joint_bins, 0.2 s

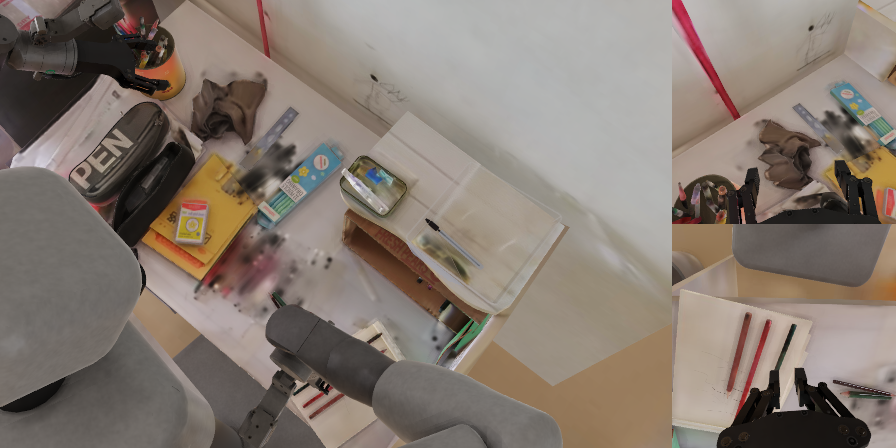R joints 85 24 -133 -114 -29 0 51, 219 -93 53, -1 1 -100, -23 97 1, 15. L joints 30 33 -45 -112 -13 38 -60, 362 431 238, 74 -32 -59, -40 -92 -1, 72. Camera 123 -260 1218, 25 27 -93, 73 -68 0

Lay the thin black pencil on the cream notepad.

124 125 136 133 110 101 131 54 128 128 128 128 128 128 128 255
